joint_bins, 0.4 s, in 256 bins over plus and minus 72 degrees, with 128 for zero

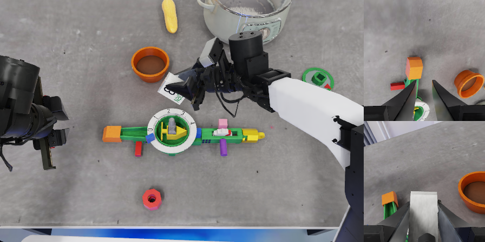R joints 25 110 74 2 -49 -14, 394 23 144, 16 91 -39, 93 -27 -24, 28. L joints -14 66 60 -55 2 -114, 271 232 163, 41 -13 -90, 90 21 38, 18. Camera 4 -1 706, 46 0 -89, 3 -100 2

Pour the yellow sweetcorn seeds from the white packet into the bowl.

118 140 148 97 131 98 0 128 128 128 128 128 128 53
